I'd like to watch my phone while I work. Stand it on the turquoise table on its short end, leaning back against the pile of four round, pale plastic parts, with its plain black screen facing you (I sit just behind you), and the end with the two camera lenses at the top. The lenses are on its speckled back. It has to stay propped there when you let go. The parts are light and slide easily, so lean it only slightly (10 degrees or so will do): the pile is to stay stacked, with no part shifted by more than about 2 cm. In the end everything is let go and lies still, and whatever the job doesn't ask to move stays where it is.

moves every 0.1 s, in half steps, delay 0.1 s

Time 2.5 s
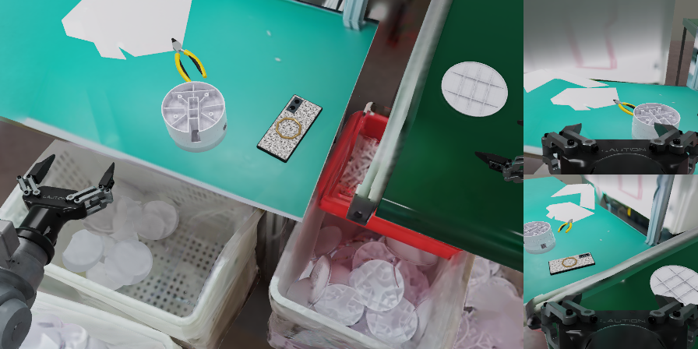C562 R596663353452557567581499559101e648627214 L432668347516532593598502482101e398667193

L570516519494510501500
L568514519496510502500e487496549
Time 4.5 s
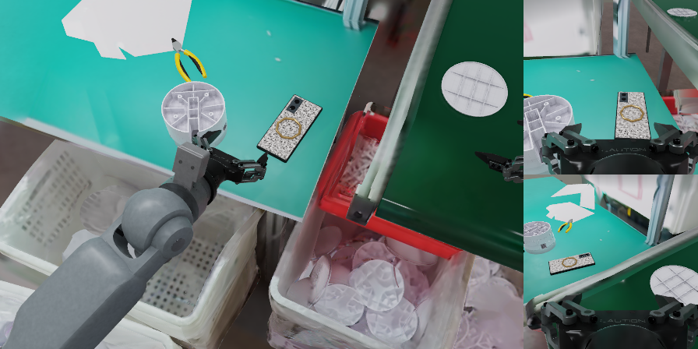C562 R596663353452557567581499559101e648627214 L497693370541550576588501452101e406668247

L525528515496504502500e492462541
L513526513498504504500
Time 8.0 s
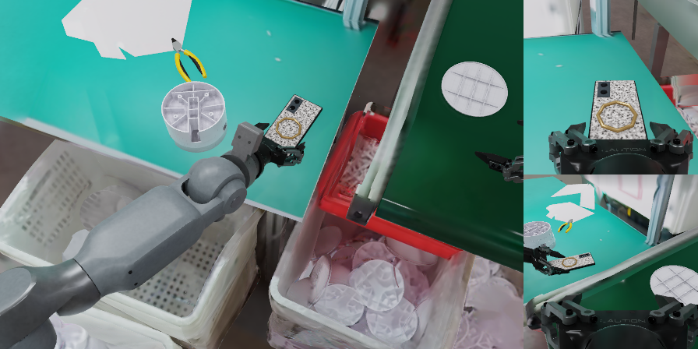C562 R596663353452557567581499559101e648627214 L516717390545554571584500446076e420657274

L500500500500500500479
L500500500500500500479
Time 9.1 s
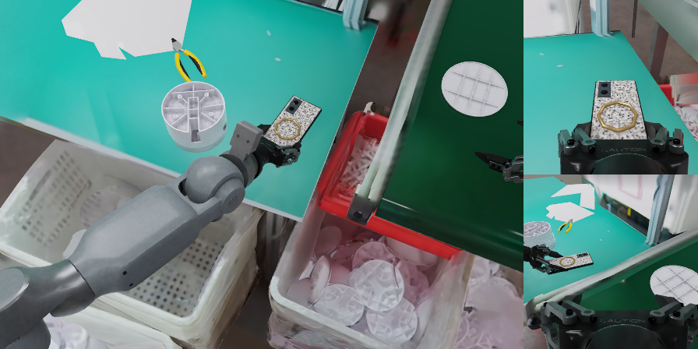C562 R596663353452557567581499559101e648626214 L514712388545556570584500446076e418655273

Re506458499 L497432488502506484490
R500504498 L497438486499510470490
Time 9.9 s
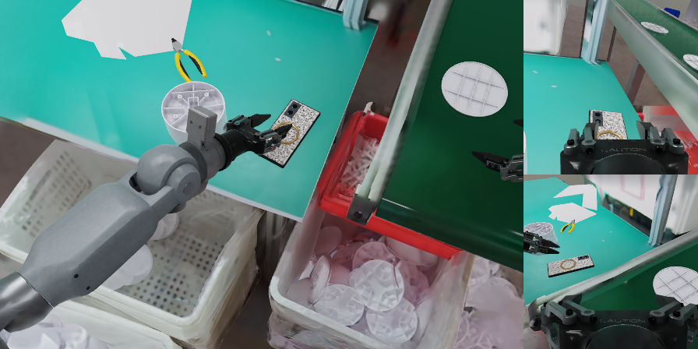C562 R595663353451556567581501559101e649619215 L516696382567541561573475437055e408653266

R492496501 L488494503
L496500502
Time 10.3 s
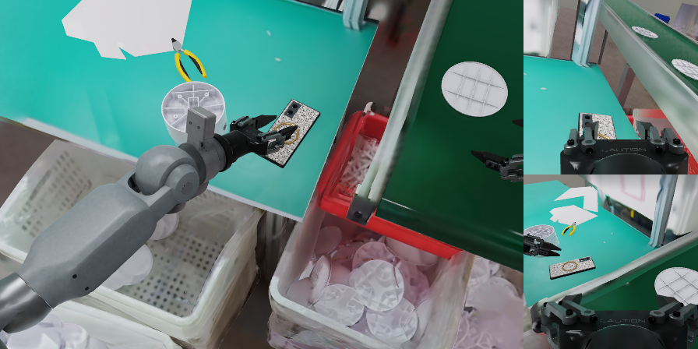C562 R594663353450556566580501560101e649620215 L514695382567540562573474437055e408653265

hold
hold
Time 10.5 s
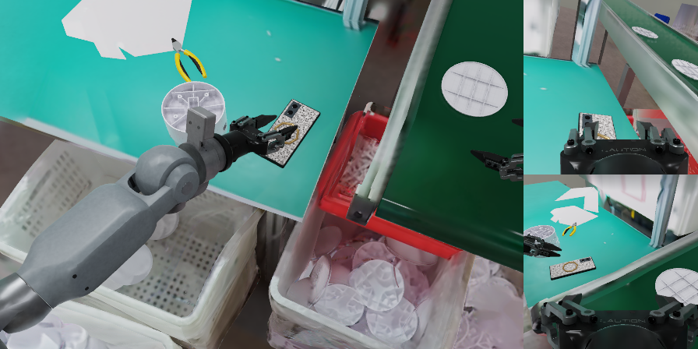C562 R593662353449556566580502560101e649620215 L514695382567540562573474437055e408653265

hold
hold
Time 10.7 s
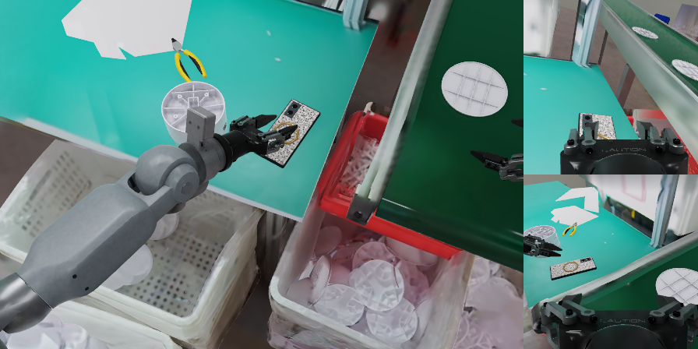C562 R593662353449556566580502560101e649620215 L514695383568540562573474437055e408653265

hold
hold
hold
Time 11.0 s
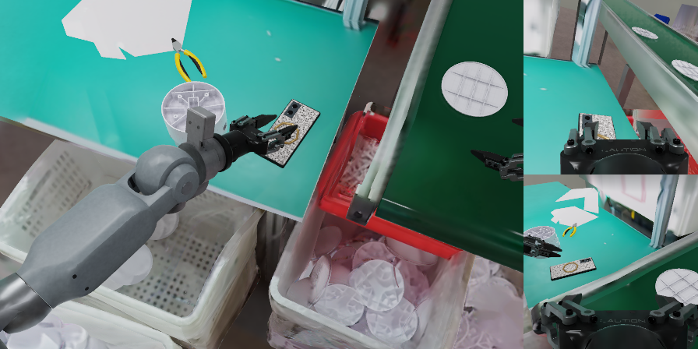C562 R593662353449555566580502560101e649620215 L514695383568540562573474437055e408653265

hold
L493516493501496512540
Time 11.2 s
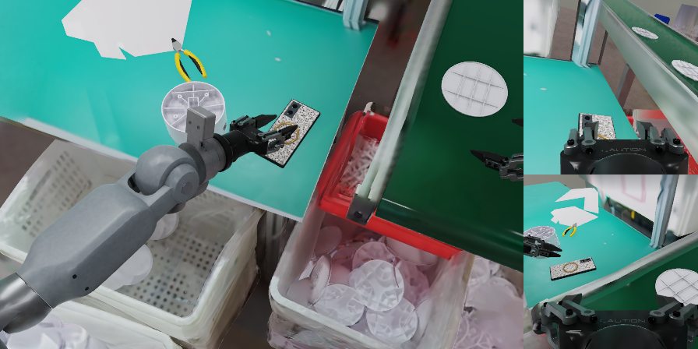C562 R593662353450555566580502560101e649620215 L514695382568540562573474437055e408653265

L484532484504490524540
L482538476505490529534
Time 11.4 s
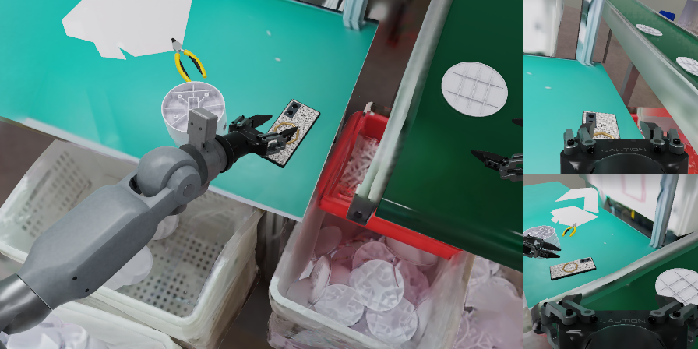C562 R593662353450555566580502560101e649620215 L512698382561545565578481440085e407653265

L485538474503492526515
L482540476503492526505
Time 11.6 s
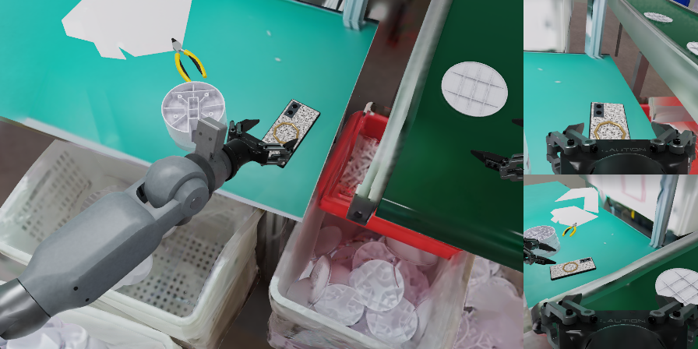C562 R593662353450555566580502560101e649620215 L510701380554549568582490443099e407653264

L482538476503492528500
L500542498500496516500
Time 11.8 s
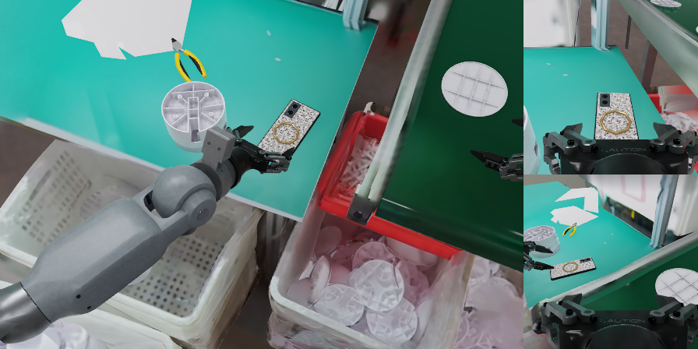C562 R593662353450556566580502560101e649620215 L507706378546554571584499446099e407654265

L520538520
L515540528
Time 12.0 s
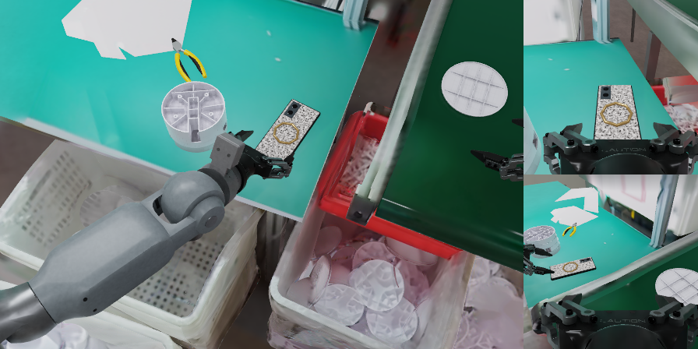C562 R593662353450556566580502560101e649620215 L510709379546554571584500446099e409655266

L508534523
L506526517
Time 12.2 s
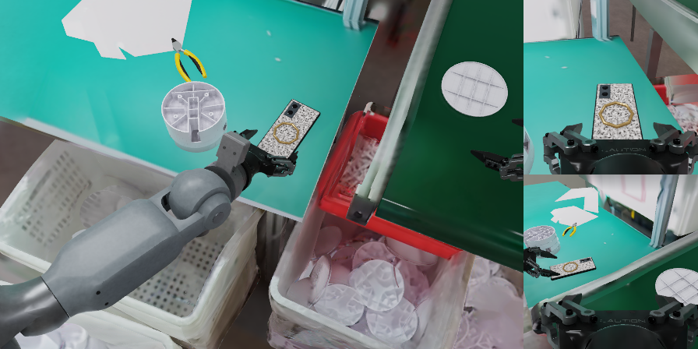C562 R593662353450556566580502560101e649620215 L511712382546554571584500446099e412656268

L507520515e515494516
L507516515e513492515
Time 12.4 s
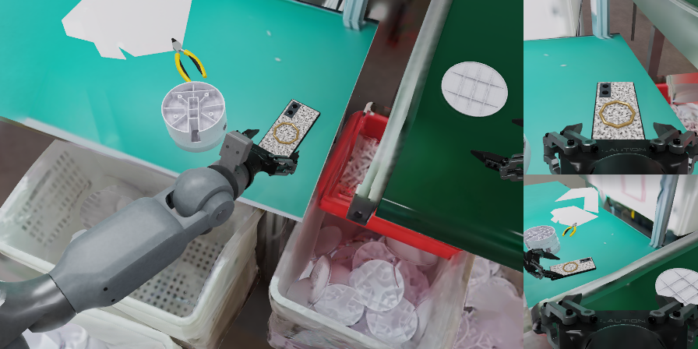C562 R593662353450556566580502560101e649620215 L512714383546554571584500446099e414656269

L505512515
L503510512
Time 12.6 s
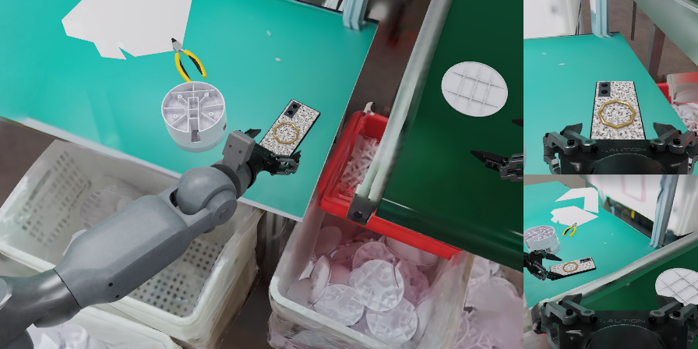C562 R593662353450556566580502560101e649620215 L513715385545554571584500446099e415656270

L501508508
L503508508
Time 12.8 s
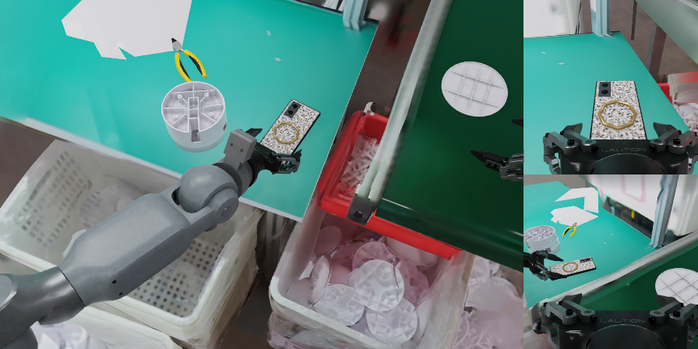C562 R593662353450556566580502560101e649620215 L513716385545554571584499446099e416656271

L505508511
L505508509
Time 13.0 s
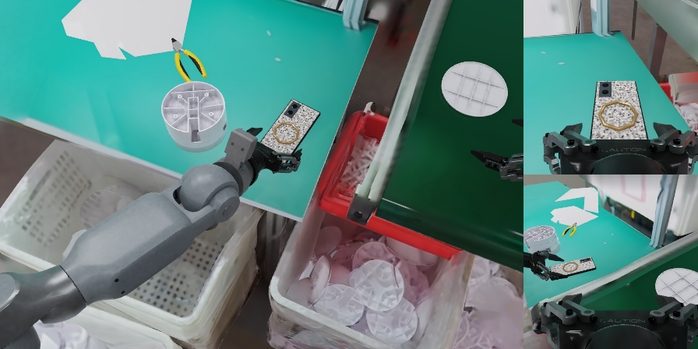C562 R593662353450556566580502560101e649620215 L514716386546554571584499446099e416656272

L500504504502500502460
L498502502502500502460
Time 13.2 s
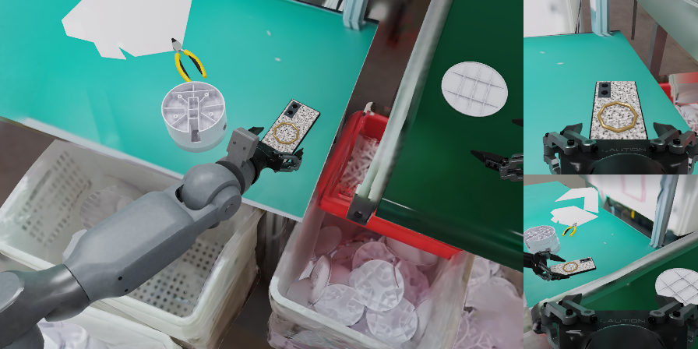C562 R593662353450556566580502560101e649620215 L514716387545554571584500446089e417656272

L498502500500500502465
L498502500500500502480
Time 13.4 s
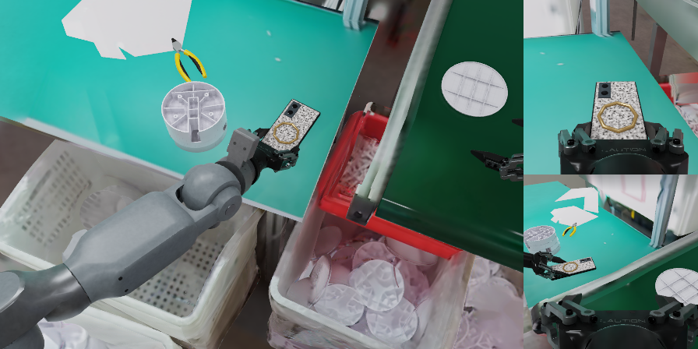C562 R593662353450556566580502560101e649620215 L514716387545554571584500446076e417656272

L498502500500500502479
L498504500500500500479
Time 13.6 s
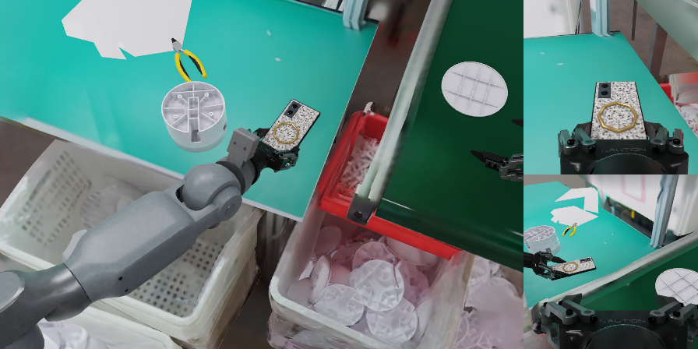C562 R593662353450556566580502560101e649620215 L514716387545554571584500446076e417656272

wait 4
L496482496
L493462491
L493444489
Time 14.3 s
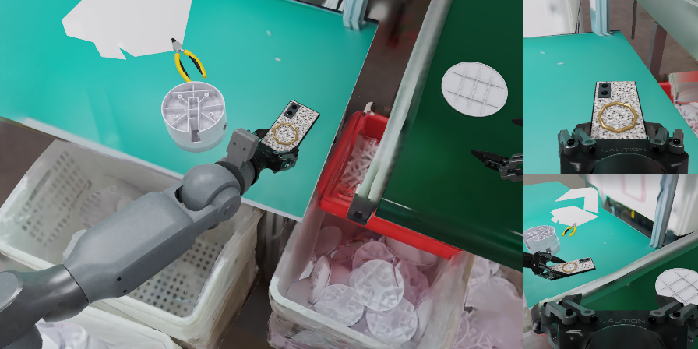C562 R593662353450556566580502560101e649620215 L513716385545556570584501446076e415655271

Re502476502 L497428492
Re502470502 L501428490500506484490
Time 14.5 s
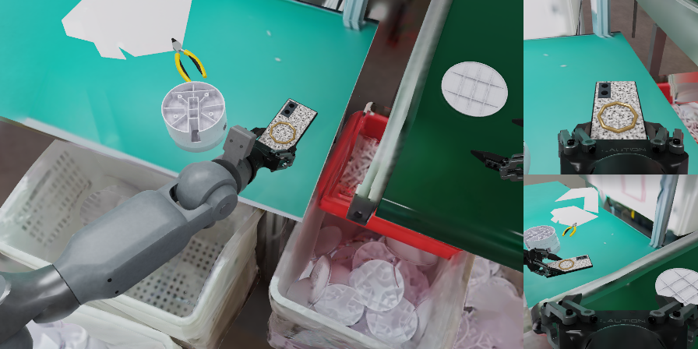C562 R594662353450555566580502559101e649619215 L512710384545556570584501446076e413653270

L501434488499510470490
R496498502 L491440491498510464490
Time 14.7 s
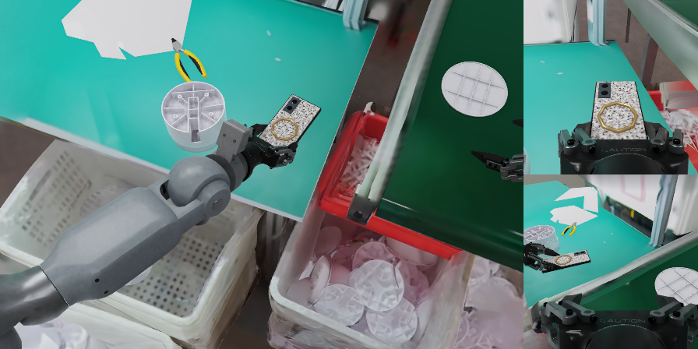C562 R594663353450556566580502560101e649618215 L512703382553551568581491443076e410652268

L493446489496512463490
R474498503497496508500 L493448491497510466490
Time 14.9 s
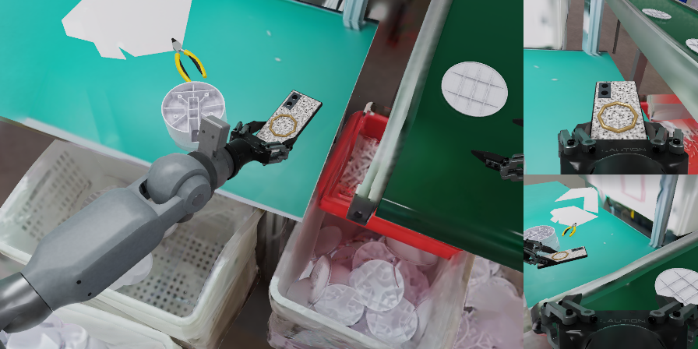C562 R594663353450556566580502560101e649617216 L512699380563545563576479439076e406652265

R451492507494492516500e507474533 L491448493497510466490
R437494510492490521500e509474545 L493452491497510468490
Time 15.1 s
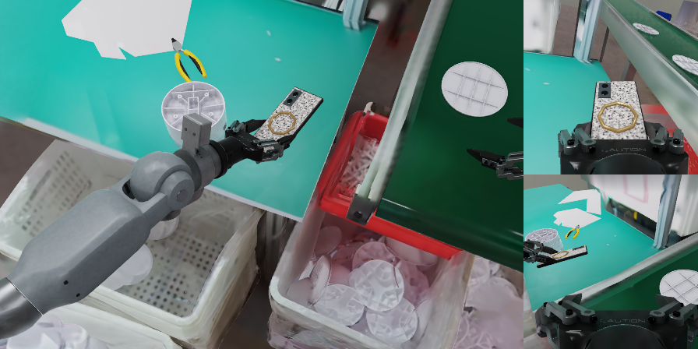C562 R588661354445554564578508562101e650616218 L512694378571538560570469436076e404652263

R435496509490490521500 L490456495497508472490
R443496508492492519500 L492464495498506478490
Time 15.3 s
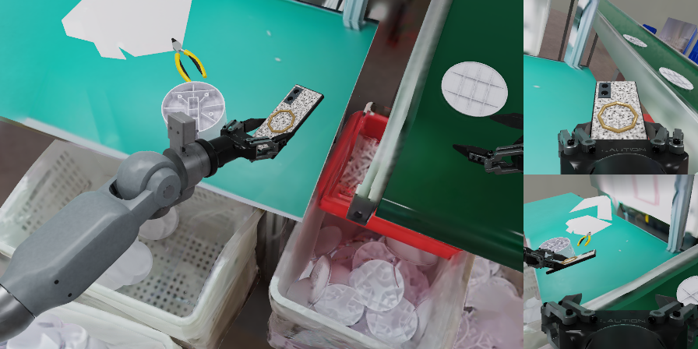C562 R581660355438551560575516564101e651614223 L511691377577531556564461434076e403652261

R443494508492490519500 L492462495498506476490
R435492509490490521500 L495458493499508474490
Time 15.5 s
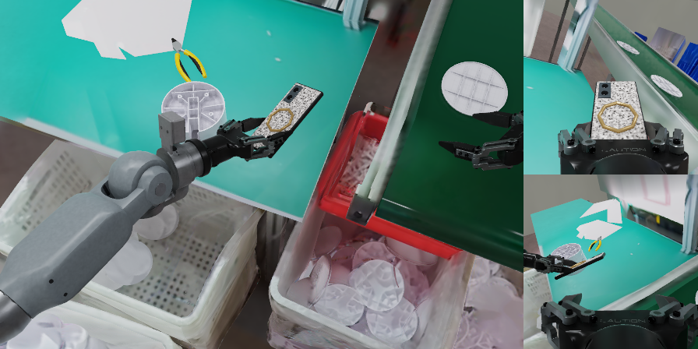C562 R575660355432548556571523566101e651614228 L511688376580526554559455433076e403653260

R443494510492492519500 L492464497498506478490
R443496510492490519500 L490462495498506476490
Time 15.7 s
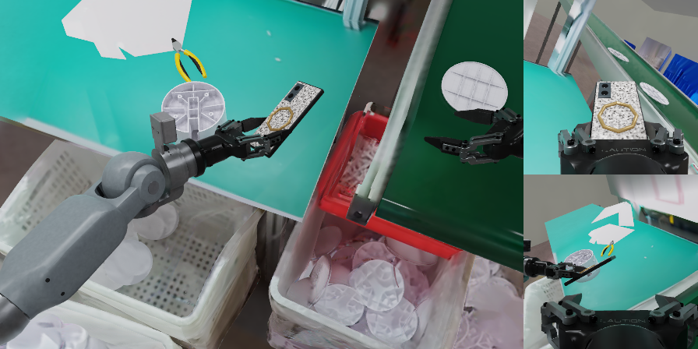C562 R568659356427545552567530568101e652614233 L511686375584520551553450432076e403654259

R437494512490490523500 L493458491499508474490
R443494510492492519500 L490466495498506478490
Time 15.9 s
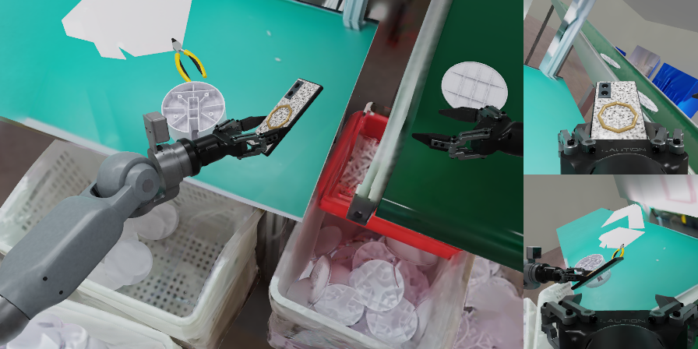C562 R561658357421540547561539569101e652614238 L511682373587512548546445431076e403655259

R443496508492492519500 L490464495498506476490e509520493
R435494509490490523500 L495458491497508472490e511522493
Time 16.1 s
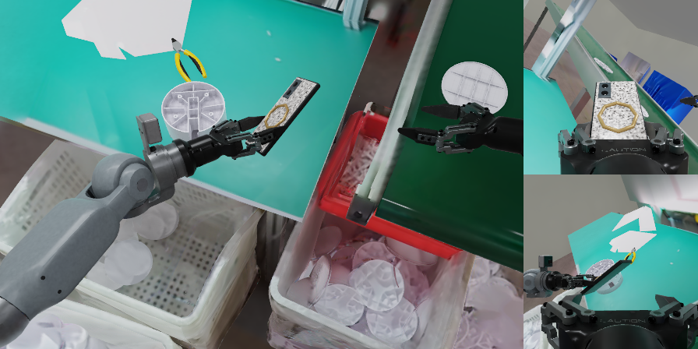C562 R556656358417535544556544570101e651613244 L510680372589506545540441430076e404657258

R443498508492490519500 L495464493496506476490
R445500510492492519500 L493462493498506478490
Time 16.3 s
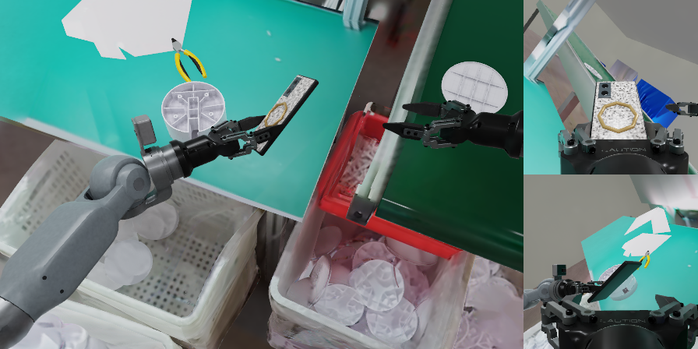C562 R549656358413530539549550571101e651613250 L509677371590499543533436430076e405658258

R437498512490492521500 L493458489499508474490
R441500508490492519500 L495464491498508476490
